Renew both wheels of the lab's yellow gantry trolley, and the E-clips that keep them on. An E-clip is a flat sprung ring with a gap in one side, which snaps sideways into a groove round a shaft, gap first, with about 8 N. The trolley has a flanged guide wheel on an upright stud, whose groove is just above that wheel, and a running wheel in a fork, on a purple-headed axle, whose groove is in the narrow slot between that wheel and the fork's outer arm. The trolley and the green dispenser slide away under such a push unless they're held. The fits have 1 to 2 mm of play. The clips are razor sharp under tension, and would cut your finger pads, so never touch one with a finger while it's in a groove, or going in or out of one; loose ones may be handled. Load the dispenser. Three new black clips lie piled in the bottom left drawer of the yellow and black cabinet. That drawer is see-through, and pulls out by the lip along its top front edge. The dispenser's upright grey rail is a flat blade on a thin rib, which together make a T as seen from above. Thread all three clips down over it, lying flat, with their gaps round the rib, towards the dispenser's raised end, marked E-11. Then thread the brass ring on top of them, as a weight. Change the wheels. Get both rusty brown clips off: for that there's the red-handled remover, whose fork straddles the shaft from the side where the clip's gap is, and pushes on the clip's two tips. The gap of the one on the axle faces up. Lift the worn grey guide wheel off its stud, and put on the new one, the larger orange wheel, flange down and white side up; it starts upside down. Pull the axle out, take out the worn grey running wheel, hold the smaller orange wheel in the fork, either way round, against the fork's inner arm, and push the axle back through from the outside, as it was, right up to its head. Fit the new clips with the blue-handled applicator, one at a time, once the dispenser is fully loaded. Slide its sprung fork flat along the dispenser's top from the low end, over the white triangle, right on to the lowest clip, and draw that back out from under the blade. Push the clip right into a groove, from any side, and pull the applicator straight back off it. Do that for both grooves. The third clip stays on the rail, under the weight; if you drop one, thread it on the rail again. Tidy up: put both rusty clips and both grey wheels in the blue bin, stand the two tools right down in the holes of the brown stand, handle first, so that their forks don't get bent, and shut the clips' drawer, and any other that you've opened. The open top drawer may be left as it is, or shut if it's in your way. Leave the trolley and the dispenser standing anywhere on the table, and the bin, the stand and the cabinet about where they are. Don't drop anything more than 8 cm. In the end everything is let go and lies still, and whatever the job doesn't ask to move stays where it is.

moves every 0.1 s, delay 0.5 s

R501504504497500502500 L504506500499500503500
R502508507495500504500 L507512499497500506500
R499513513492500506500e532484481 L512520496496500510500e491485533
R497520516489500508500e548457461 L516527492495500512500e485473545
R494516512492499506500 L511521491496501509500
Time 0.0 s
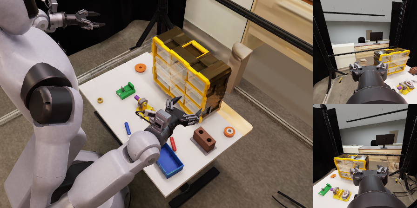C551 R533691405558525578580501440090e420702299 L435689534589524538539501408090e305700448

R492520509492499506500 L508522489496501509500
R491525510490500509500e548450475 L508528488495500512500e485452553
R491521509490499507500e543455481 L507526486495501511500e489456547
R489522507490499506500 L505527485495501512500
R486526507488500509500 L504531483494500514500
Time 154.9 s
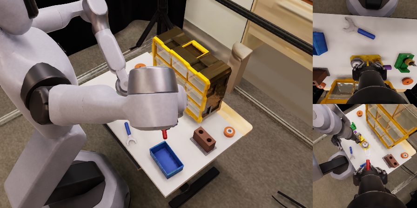C551 R508731403495597526599502511018e496593326 L486779457524594523432500573010e430656503

R497494506505488487490
R497495506505488487490
R497495506505489487490
R497495506505489487490
R497496506505489487490
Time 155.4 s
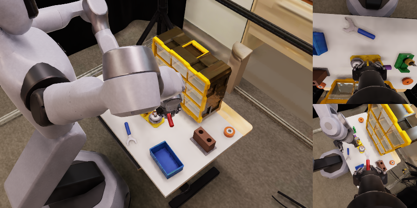C551 R512721409510594532595481526018e488584326 L486779457524594523432500573010e430656503

R497497506506489487490
R496497505506490487490
R496497505506490487490
R496497506506490486490
R497499505506491487490e509513495
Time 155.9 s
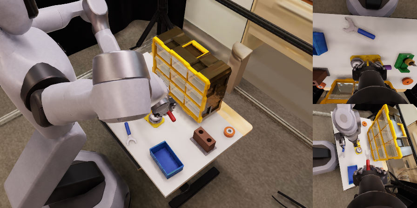C551 R512718413525586545578455542018e485584322 L486779457524594523432500573010e430656503

R496501504506490488490e511515495
R497500504506490487490
R497501503506491487490
R497501504507491487490
R499502504506491487490
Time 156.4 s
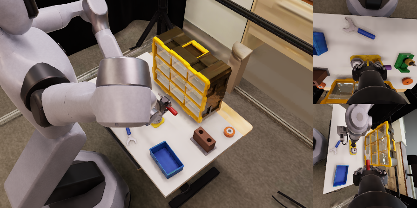C551 R512715417536570561553431549018e487587320 L486779457524594523432500573010e430656503

R500502504506492487490
R500501505507492486490
R499501505507491486490
R500501506507491486490
R501501506507491486490
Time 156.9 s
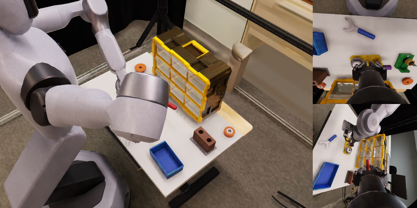C551 R510713421539551577523414545018e494596319 L486779457524594523432500573010e430656503

R500501506507491486490
R501501507507491486490e504532487
R501501508507491486490e502534485
R502501507507492485490
R501500507507491485490
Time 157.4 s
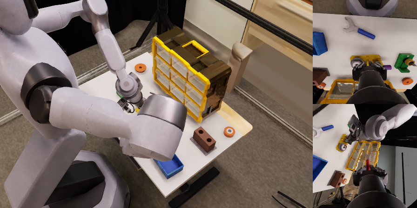C551 R509711425535529589492406534018e500610317 L486779457524594523432500573010e430656503

R500501508507491486490
R500502509507491486490e504528499
R498502510507490486490e504526500
R502502509507491485490
R500502510506490485490
